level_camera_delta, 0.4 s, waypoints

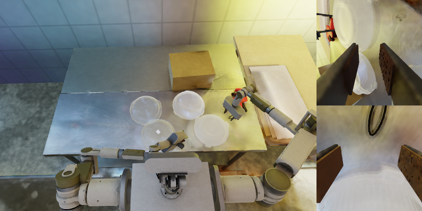R 486 1250 643, 8 100 6, 54 0 -84, 64. L 144 1166 442, 62 66 43, -54 75 -38, 24. Camera 1317, -1 86 50, 100 2 0

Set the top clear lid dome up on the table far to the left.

R500500500500500500501 L579597533502503498499
